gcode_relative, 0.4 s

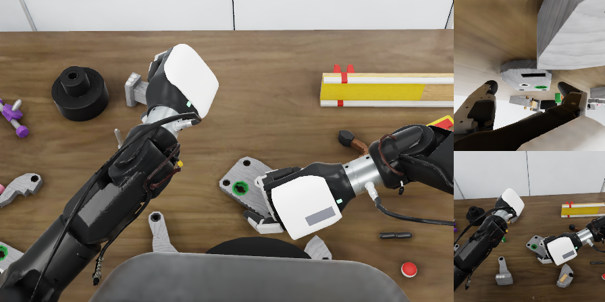R 425 -27 27, 54 48 -69, -68 73 -2, 90, tips -5 83 187, -4 191 181, -14 122 115, -33 124 111, -52 127 109. L 556 136 111, 46 46 -76, 78 -62 9, 63, tips 9 99 185, 8 181 179, 17 123 114, 36 124 110, 55 127 108. Camera -5 -6 864, 52 5 -85, 0 -100 -6

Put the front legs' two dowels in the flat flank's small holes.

T1 G91 G1 X0.0 Y0.0 Z0.0 A0.0 B0.0 C0.0 S96.4
T2 G91 G1 X34.4 Y1.0 Z-20.6 A0.8 B8.6 C4.7 S71.8
